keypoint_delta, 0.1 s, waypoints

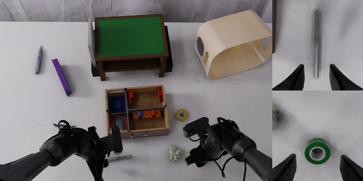R 218 931 237, 0 100 -1, 91 0 42, 59. L -100 932 231, 25 97 4, 19 -1 -98, 33. Camera 972, 0 89 45, 100 0 0

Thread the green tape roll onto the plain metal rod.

R499511499494500504502500507 L504512500498501507500499498
